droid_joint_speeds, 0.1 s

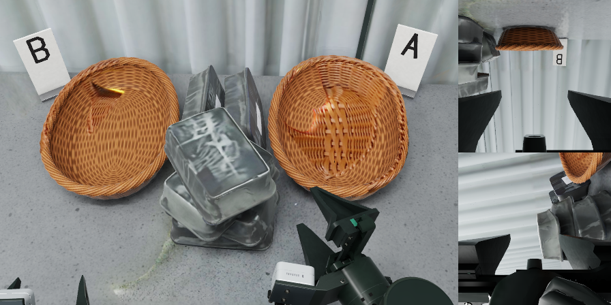R joints 30 68 17 51 5 -81, 318 -76 196, 89 45 -1, -7 13 -99, 76. L joints 2 3 -1 -3 -2 1, 245 264 123, 99 6 -13, -6 100 0, 84. Camera -1 1 699, 64 5 -77, 4 -100 -3

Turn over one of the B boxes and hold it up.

[0.13, 0.74, 0.08, 0.63, -0.06, 0.08, 0.11, 0.00, 0.00, 0.00, 0.00, 0.00, 0.00, 0.00]
